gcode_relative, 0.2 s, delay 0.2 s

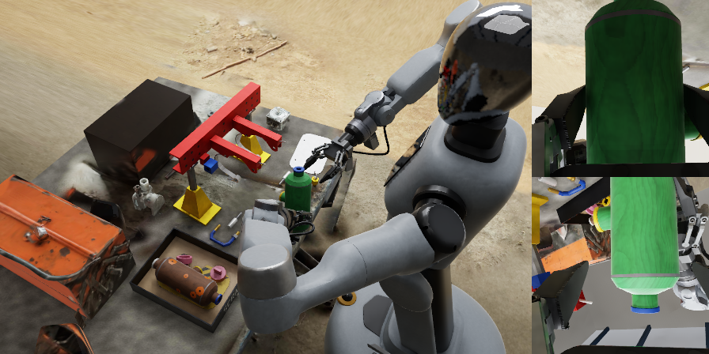R 341 -35 219, 32 89 -33, -85 43 32, 87. L 341 45 137, 2 -73 -68, 98 15 -14, 76. Camera 40 778 1189, 32 -58 -75, -87 -49 1

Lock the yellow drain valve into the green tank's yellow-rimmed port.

T1 G91 G1 X6.1 Y-20.9 Z-18.0 A-7.7 B10.4 C-7.1 S42.4
T2 G91 G1 X-0.1 Y-2.2 Z2.3 A-0.8 B2.2 C2.3 S34.8
